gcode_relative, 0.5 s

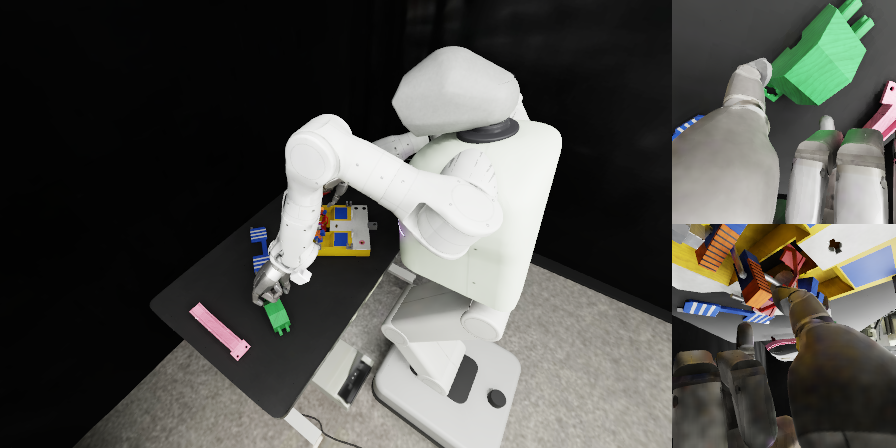R 481 -43 113, 16 40 -90, -79 -50 -36, 34, tips -48 -75 198, -45 -117 199, -24 -79 96, -4 -83 91, 16 -88 80. L 383 370 91, -22 10 -97, 48 88 -2, 70, tips -53 56 200, -52 137 200, -25 76 100, -5 79 94, 14 82 85. Camera -22 656 935, 36 -57 -74, -84 -54 0

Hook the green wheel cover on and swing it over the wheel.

T1 G91 G1 X0.0 Y0.0 Z0.0 A0.0 B0.0 C0.0 S37.0
T2 G91 G1 X-1.0 Y6.8 Z-0.4 A0.8 B0.7 C0.5 S71.8
